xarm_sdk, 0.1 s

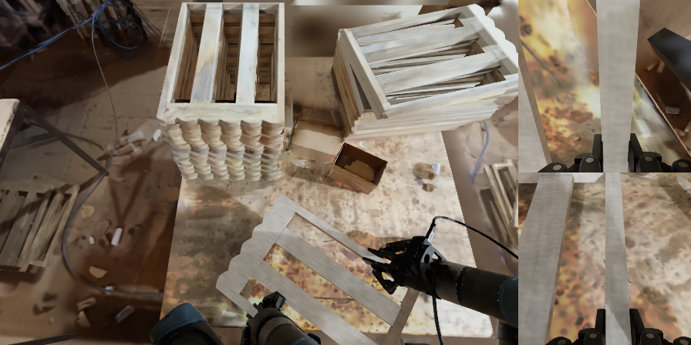R 304 -57 84, 36 53 -77, 83 -56 0, 23. L 168 232 84, 19 28 -94, -83 56 0, 23. Camera 193 206 832, 41 3 -91, 3 -100 -2
right.set_servo_cartesian([304.0, -57.4, 83.8, 179.8, -39.9, 56.1])
right.set_gripper_position(222)
left.set_servo_cartesian([167.8, 231.7, 83.9, -179.9, 19.7, -124.1])
left.set_gripper_position(223)

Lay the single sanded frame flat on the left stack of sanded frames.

right.set_servo_cartesian([297.8, -55.4, 152.7, 180.3, -40.4, 51.6])
right.set_gripper_position(4)
left.set_servo_cartesian([181.6, 241.5, 152.6, -179.9, 19.7, -128.0])
left.set_gripper_position(0)
